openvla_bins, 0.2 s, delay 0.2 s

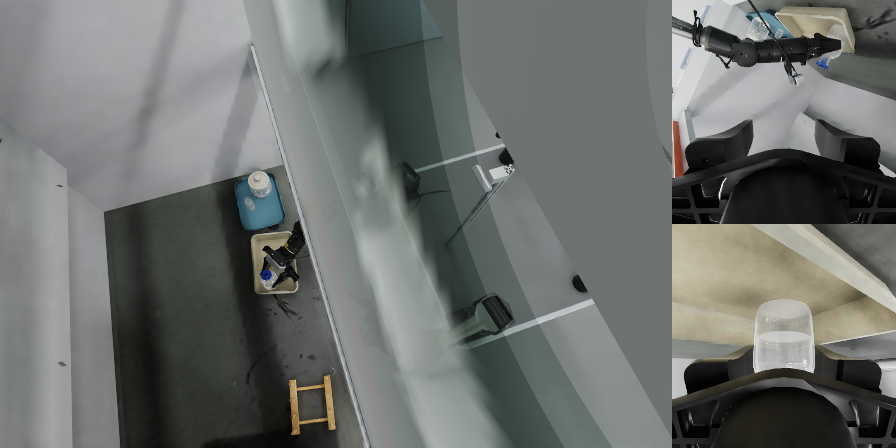R -230 189 1302, -58 77 27, 71 64 -28, 55. L 29 237 1070, -74 -52 44, -51 85 15, 66. Camera 1325, 0 -39 -92

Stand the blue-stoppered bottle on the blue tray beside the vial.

126 99 124 128 135 145 134 128 128 128 128 128 128 195
